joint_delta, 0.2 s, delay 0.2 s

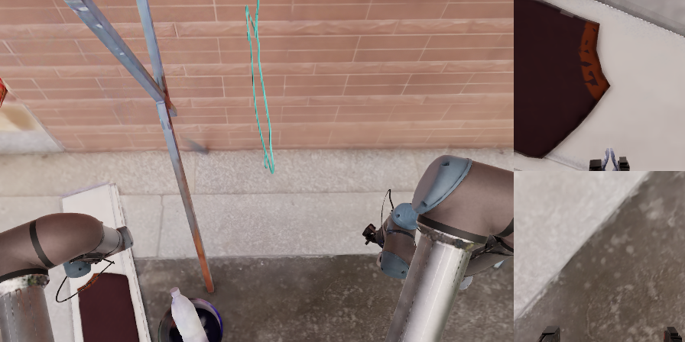R joints 71 -33 122 -179 -90 209, 479 -333 362, -1 0 -100, -74 -68 1, 75. L joints 115 -2 75 -164 -89 75, 516 702 160, 0 0 -100, 76 65 0, 14. Camera 82 73 1631, 49 0 -87, 1 -100 0

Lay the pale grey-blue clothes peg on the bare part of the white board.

L527659240601500498486
